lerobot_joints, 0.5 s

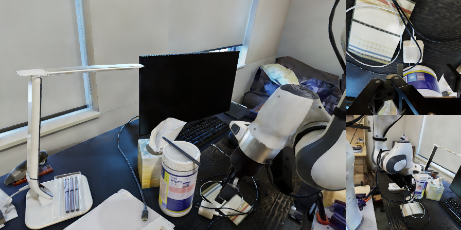R joints 15 3 -7 -171 -9 192 6, 370 76 110, 28 7 -96, -21 98 1, 60. Camera 238 546 575, 51 -73 -46, -79 -60 8
{"j1.pos": 15.2, "j2.pos": 3.3, "j3.pos": -6.7, "j4.pos": -171.4, "j5.pos": -8.9, "j6.pos": 192.2, "j7.pos": 6.5, "grip.pos": 69}

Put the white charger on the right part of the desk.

{"j1.pos": 14.9, "j2.pos": 14.0, "j3.pos": -6.8, "j4.pos": -167.4, "j5.pos": -9.2, "j6.pos": 199.3, "j7.pos": 6.1, "grip.pos": 69}
